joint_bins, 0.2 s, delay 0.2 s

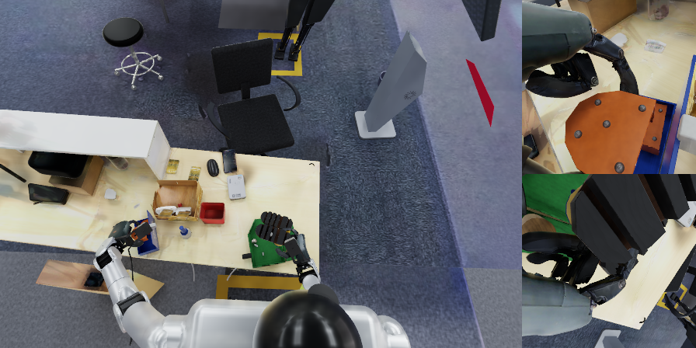R joints 4 -2 38 -100 16 -19 8, 335 -57 189, 36 87 -35, 93 -34 12, 55, tips 23 87 132, 2 164 142, -23 94 76, -48 99 82, -69 120 74. L joints -14 35 27 -53 -58 -35 -31, 385 557 119, 11 -40 -91, -95 -31 2, 66, tips 19 -58 75, 11 -159 143, -18 -101 65, -33 -120 76, -54 -128 64. Camera 46 55 1357, 45 -2 -89, -1 -100 2

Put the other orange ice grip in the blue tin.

128 128 128 128 128 128 128 13 128 128 128 128 128 128 128 128 128 128 128 128 128 128 128 128 128 128 127 128 128 129 42 128 128 128 128 128 128 128 128 128 128 128 128 128 128 128
